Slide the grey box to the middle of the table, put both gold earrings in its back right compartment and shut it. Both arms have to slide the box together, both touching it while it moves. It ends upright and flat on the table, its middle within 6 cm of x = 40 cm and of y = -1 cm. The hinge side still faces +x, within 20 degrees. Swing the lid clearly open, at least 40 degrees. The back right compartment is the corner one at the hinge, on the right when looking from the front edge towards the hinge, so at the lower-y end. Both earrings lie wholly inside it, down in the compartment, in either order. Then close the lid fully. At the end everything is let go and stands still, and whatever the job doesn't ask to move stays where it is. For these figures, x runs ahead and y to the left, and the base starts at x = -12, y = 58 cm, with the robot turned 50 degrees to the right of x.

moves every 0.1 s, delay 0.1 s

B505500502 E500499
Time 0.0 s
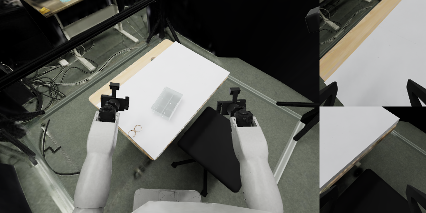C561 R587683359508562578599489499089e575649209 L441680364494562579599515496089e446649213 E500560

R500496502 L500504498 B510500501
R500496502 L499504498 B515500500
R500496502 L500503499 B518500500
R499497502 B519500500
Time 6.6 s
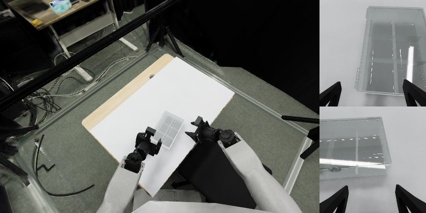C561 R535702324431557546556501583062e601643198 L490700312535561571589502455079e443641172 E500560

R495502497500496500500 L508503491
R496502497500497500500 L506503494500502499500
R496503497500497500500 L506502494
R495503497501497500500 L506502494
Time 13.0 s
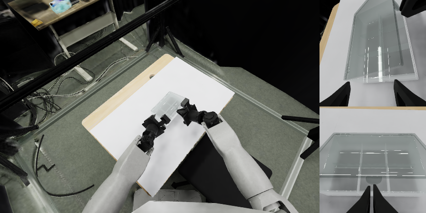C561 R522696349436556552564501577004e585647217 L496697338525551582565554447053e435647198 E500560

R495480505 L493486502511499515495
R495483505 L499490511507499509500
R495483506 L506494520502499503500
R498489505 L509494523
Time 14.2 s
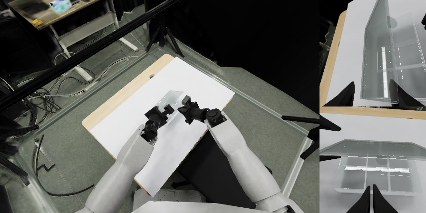C561 R522692342436561547556495582004e590646215 L498688348529555578569545443041e437648207 E500560

R486501485503492493500 L488492507494499492490
R479502481503489491500 L488493507491499488490
R483501484502491493500 L488493507493499491495
R486501486502491493500 L486492510494499492491
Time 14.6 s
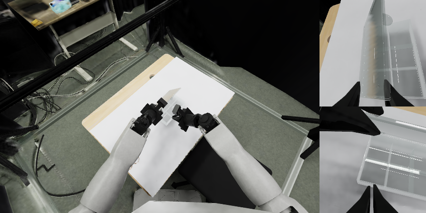C561 R511692334435565540544489589004e594645215 L493686351535559573574530440030e436647209 E500560

R484504483504489489500 L488493508491500489491
R487502487503491492500 L488495508494499492495
R484500486502491493505 L484495512495498492500
R482503483503489490505 L484498510491499488500
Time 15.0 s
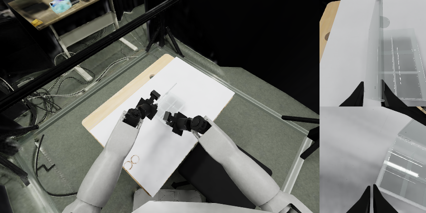C561 R506694328439572534531482593006e596644218 L491682353544560566576513437021e436647213 E500560

R483500486503491493500 L485500508493499491500
R485499487503491493500 L483500512494499492500
R482502483503489490500 L483502512491500489500
R484500486502491493500 L484502511492499492500
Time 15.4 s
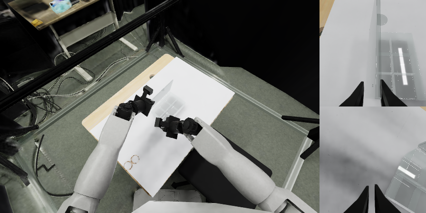C561 R497696320444579526513477596008e596643222 L488683356556561557576491436021e435647219 E500560

R484498488503492493500 L481502514493498492500
R481501484504490490500 L482505512491499489500
R481499485503491493500 L485507509493499491500
R482498486503491494500 L482507511494498492500
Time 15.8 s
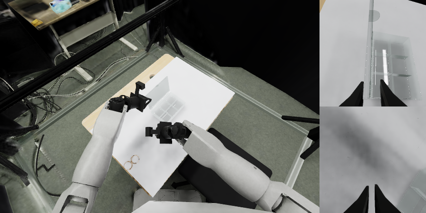C561 R489697312450584521497474597008e596642227 L481685361562560551575475439021e435646226 E500560

R479498484503489491500 L484508510491499489500
R480497486502491493500 L486509509492500491500
R478495487503491494500 L483508512493499492500
R477498484504490492500 L484510511492499489500
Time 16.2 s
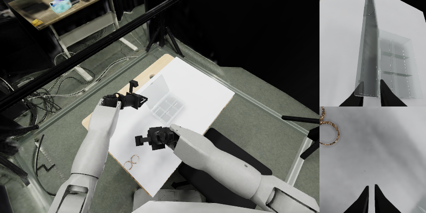C561 R481697306456588518482472594008e593642233 L478688364570556544570458442021e434645232 E500560

R479498484503491493500 L486510510493499491500
R477497486503491493500 L489506506497499497500
R476498482503489491500 L495500502
R479498487503491493500 L497498500
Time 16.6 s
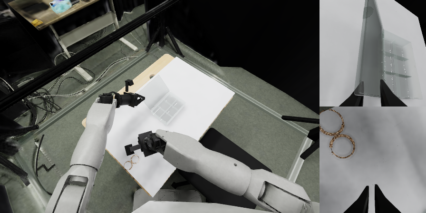C561 R473698297465593513464474590008e587641239 L475691366574553541567449446021e434643237 E500560

R477498487503490493500e478500511 L497499500
R480502486503489491500e476500510 L497500500
R483503488503492494500 L497500500
R486506490502491494507 L497500500
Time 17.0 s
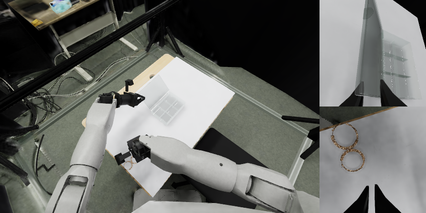C561 R464698291473596512450476583008e580640245 L475691366574553541567449446021e434643237 E500560

R492512495503490492507 L498500500
R495512501503491492500 L499500500
R497509503503493494506 Le494499499
R499509503502494495506 Le494498500
